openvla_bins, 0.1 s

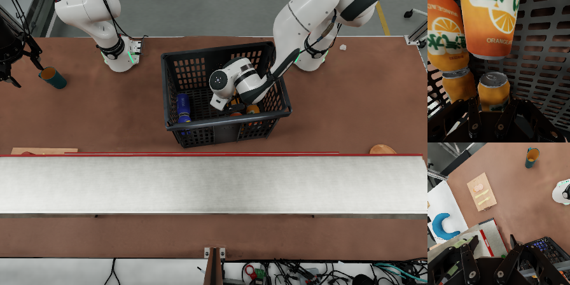R -549 -195 639, -5 54 84, 38 -77 52, 81. L 95 -227 1111, 22 -1 98, -95 22 21, 66. Camera 1019, -1 -32 -95

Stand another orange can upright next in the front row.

128 128 128 128 128 128 231 129 128 127 128 129 127 75
